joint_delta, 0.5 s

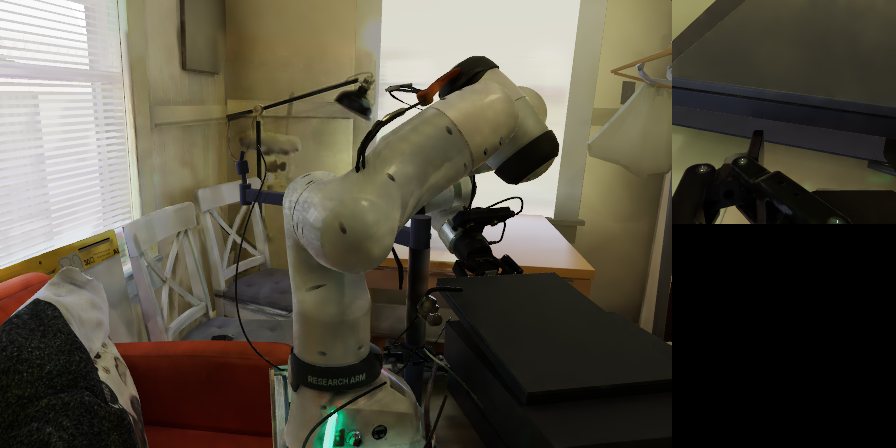R joints 9 -59 -121 -100 -72 60 -11, 401 274 100, 20 -87 -45, -97 -22 1, 87. Camera -92 -683 493, 14 96 -23, 99 -14 0

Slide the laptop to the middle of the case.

R500496497498499502496501
